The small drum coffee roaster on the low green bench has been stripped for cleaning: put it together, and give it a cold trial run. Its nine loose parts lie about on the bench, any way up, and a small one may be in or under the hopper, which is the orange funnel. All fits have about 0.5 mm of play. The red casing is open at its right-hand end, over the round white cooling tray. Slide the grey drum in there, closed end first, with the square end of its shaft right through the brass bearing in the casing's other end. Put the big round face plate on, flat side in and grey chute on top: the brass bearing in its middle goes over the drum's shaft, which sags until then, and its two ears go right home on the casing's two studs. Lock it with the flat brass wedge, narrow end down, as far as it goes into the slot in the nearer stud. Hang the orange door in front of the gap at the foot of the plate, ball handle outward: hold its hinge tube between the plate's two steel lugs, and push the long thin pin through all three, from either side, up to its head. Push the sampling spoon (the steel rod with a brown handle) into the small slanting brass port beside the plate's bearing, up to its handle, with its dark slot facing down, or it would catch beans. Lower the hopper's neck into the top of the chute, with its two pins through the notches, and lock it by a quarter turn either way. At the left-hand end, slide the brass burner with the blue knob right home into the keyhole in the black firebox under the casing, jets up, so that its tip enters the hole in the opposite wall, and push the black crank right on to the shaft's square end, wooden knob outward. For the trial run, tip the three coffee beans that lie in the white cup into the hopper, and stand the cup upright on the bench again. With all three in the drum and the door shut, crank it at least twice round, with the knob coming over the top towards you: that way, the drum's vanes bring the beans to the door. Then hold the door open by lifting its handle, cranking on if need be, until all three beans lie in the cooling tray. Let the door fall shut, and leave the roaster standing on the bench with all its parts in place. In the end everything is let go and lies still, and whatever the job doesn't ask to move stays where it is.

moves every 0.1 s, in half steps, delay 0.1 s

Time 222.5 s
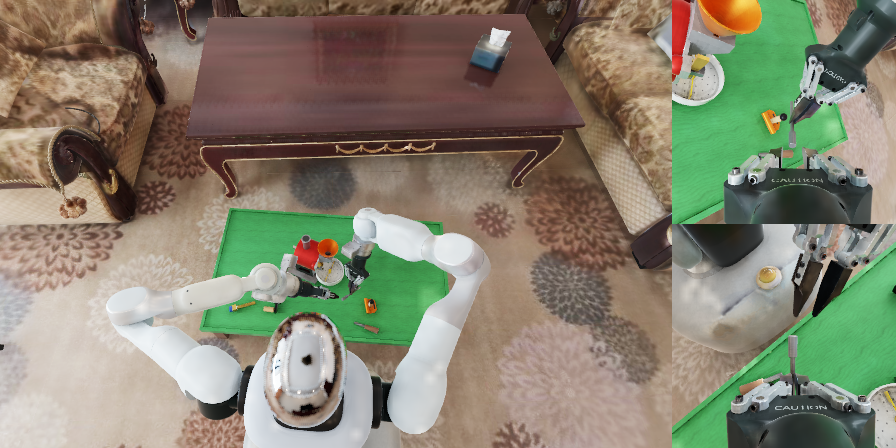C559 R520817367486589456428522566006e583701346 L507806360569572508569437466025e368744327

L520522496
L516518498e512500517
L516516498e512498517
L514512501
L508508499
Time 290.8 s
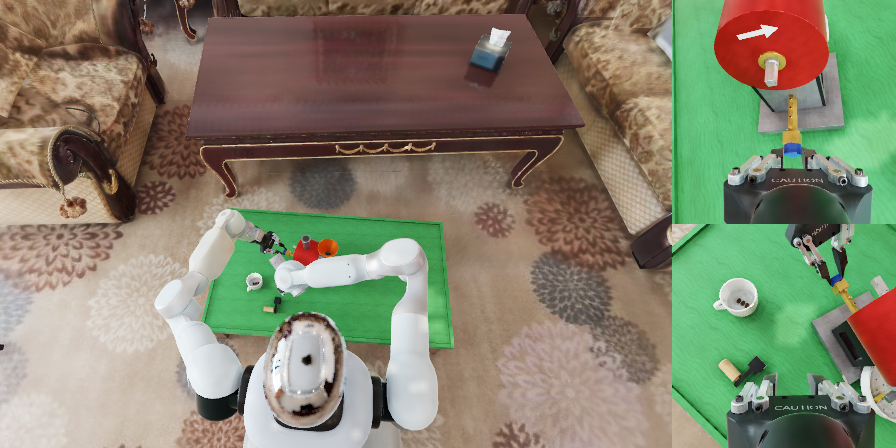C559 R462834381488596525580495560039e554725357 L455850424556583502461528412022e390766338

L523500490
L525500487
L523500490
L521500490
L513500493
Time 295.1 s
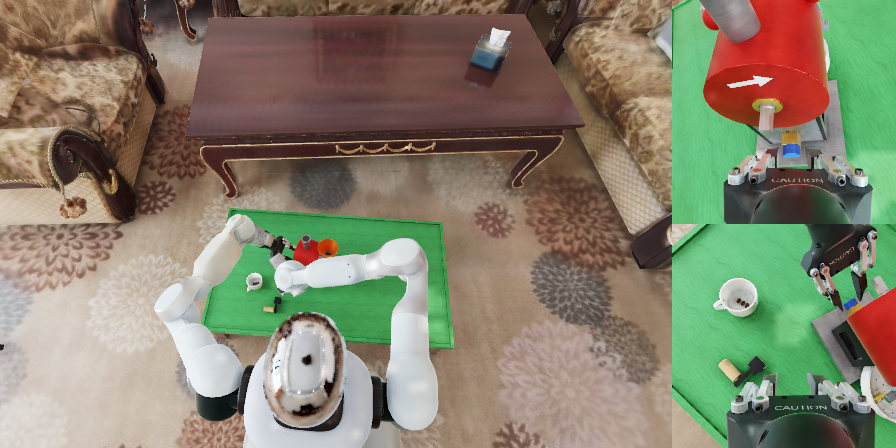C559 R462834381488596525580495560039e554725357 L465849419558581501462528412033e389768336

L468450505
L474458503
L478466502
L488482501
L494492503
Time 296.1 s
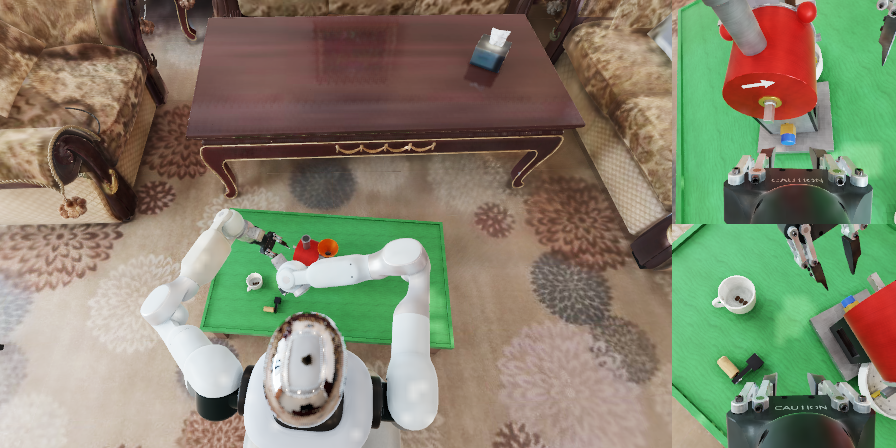C559 R465833380488596525580495559039e557724356 L457839417556583501464526411053e382763332

R560466478 L479510430493492515517
R556468478 L481506434493492513506
R552470481 L481506434493492513500
R550472479 L481508430493492515500
R550474481 L481508430493492515500
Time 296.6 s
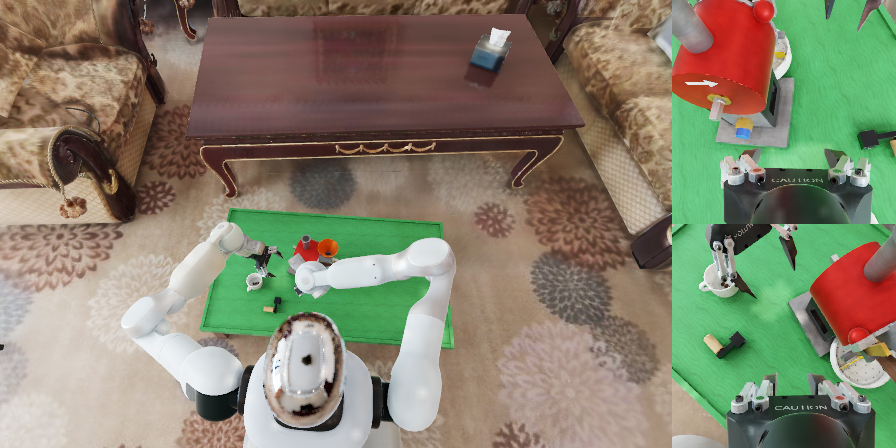C559 R479825376488596525580495559039e571718353 L451841400545589500470516406079e372760322

R541480484 L481508430493492515500
R531486487 L479508430493490515500
R523490488e513466491 L481508432493490513500
R513494493e500464496 L490506459497496508500
R506496499 L491506467499498506500
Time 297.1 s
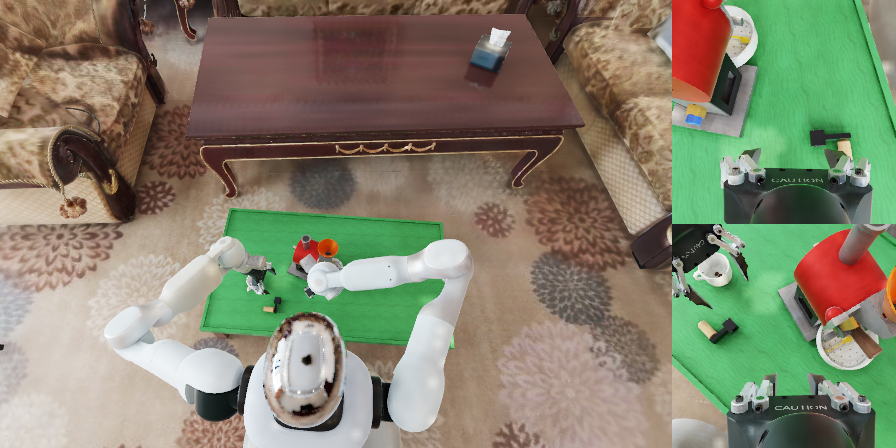C559 R487821373488596525580495559039e579712350 L446843384534594498477506403079e366756315

L486506465497494508500
R500502496 L486506461495494509500
R500500496e488476501 L493504469497496506500
Re486472501 L489504473499498506500
L492504483
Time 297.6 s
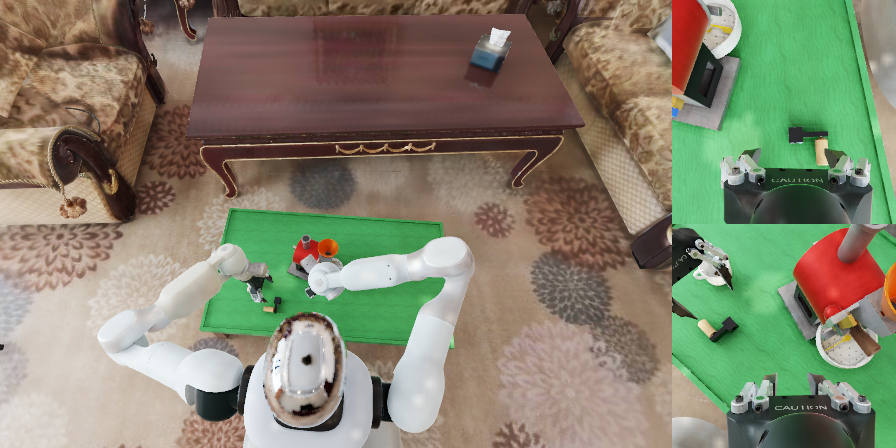C559 R488821373488596525580495560039e578709350 L443843376529596497481502402079e363754312

L495504488500498502500
L495504488498498504500
L494504484e494486501
Re488476501 L494502484498498502500e494486501
Re486476501 L491502487498496504500
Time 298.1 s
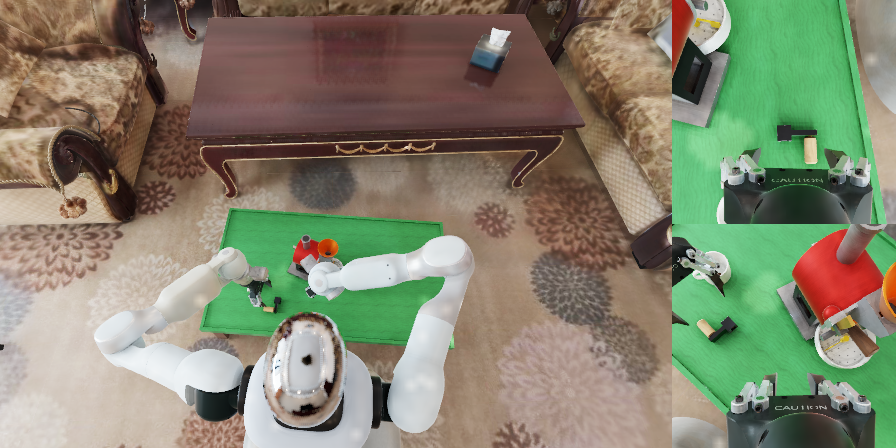C559 R488821373488596525580495560039e577707350 L442844373527596496482501402079e362752311

L495502492
L499502494
hold
L498502498
L496504500
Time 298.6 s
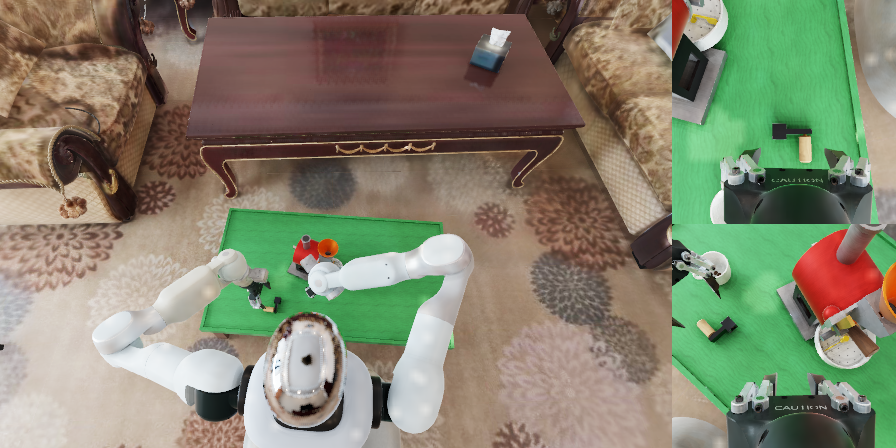C559 R488821373488596525580495560039e576704350 L442844371526597495483500401079e362751310

L496504500
hold
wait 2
L510522499498500496500
L522542496495500492500
L519532492495498494500
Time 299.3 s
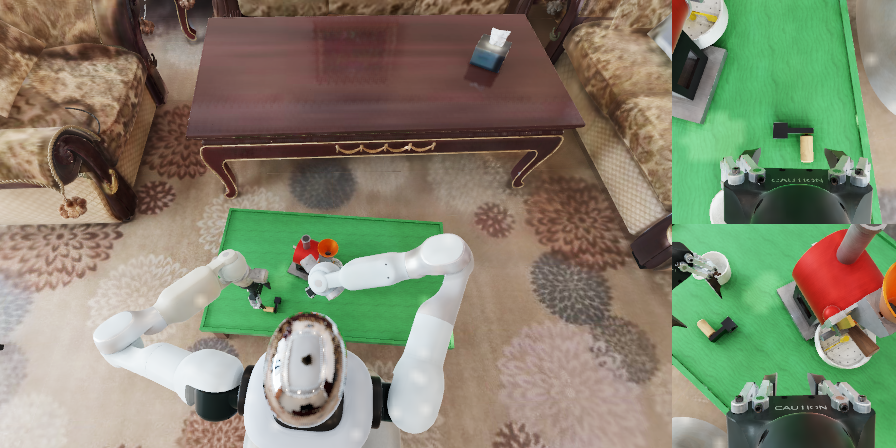C559 R488820373488596525580495560039e576704350 L442847371527596495483500401079e362752310

L516528496498498496500
L518528500497500494500
L522530496495500494500
L514526497
L512520497
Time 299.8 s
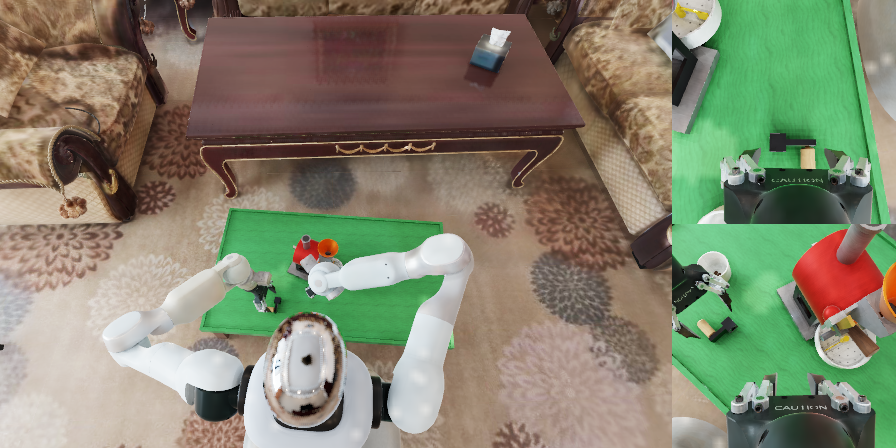C559 R488820373488596525580495560039e576704350 L446854371530595493484498401079e365757312

L510518497
L508510499
L506510499
L506512499
L508516497
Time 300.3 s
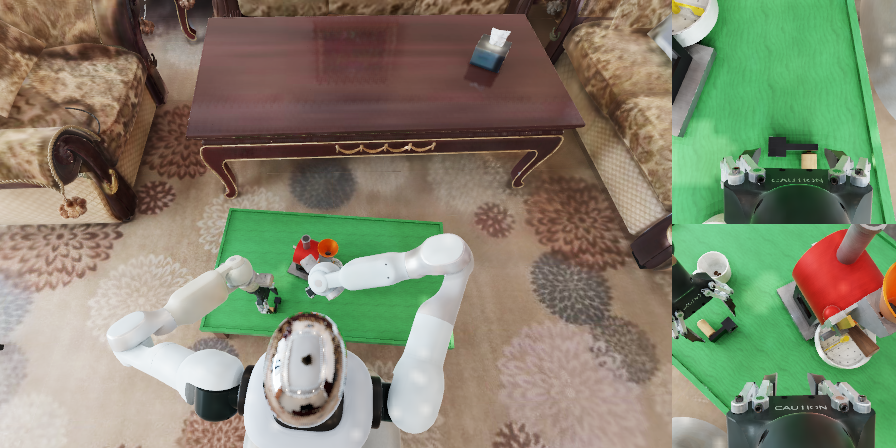C559 R488820373488596525580495560039e576704350 L448858370530595493484497401079e366759312

L508514497
L506508499
L504502500
hold
hold
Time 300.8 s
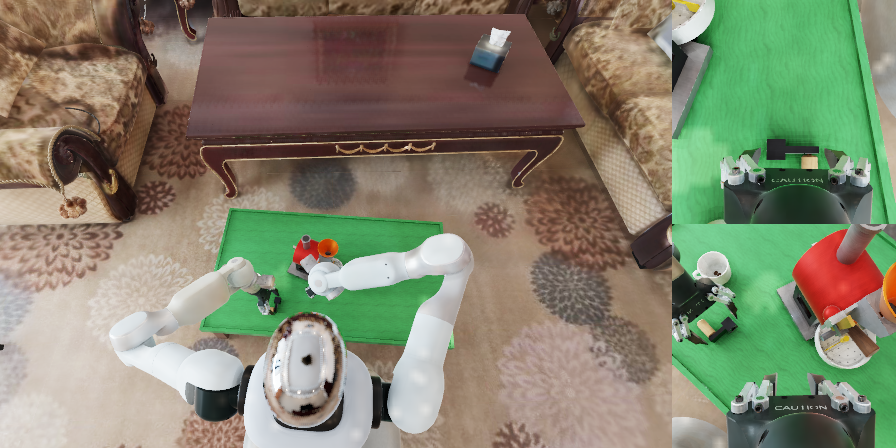C559 R488820373488596525580495560039e576704350 L448860370530595492484497401079e367760312

L504500500500500498486
L508500499500500496486
L506500499500500498460
L502498504500500498460
L502498504500500500460
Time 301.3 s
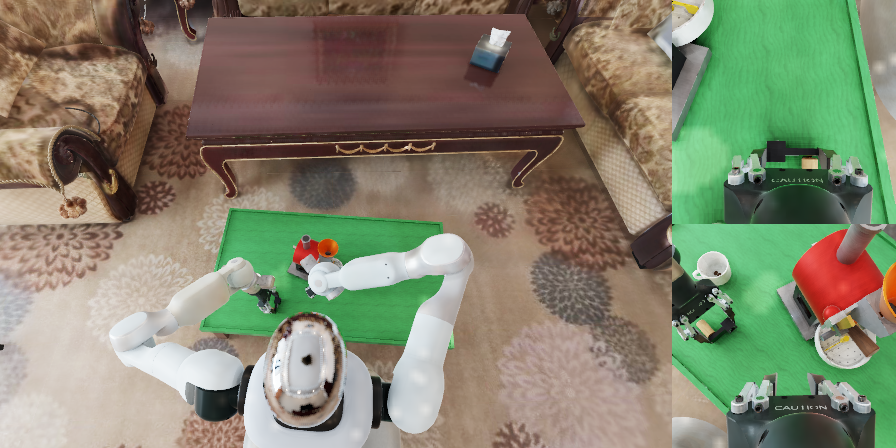C559 R488820373488596525580495560039e576704350 L449861369532595492484497401061e367760312

L502498502500500500460
L502498502500500500460
hold
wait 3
L500476500
L500454500
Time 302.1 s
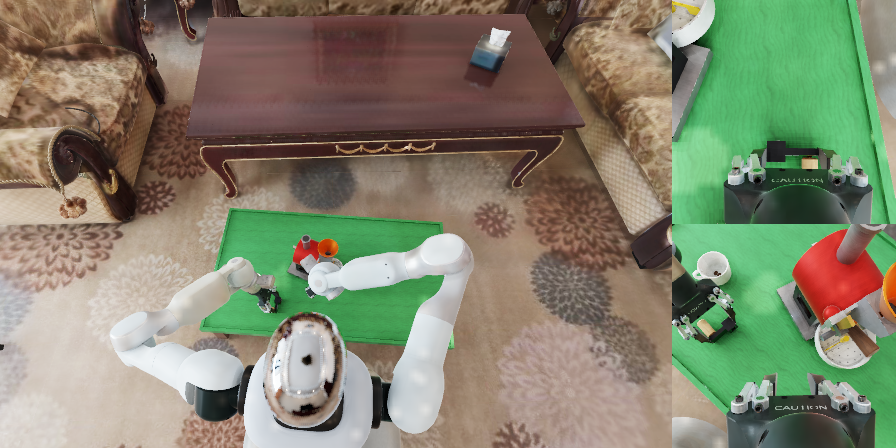C559 R488820373488596525580495560039e576704350 L449860370532595492484497401061e367760313

L501438514
L502438522502502500490
L505450546502506500490
L506462562502510500490
L506474564502508502490
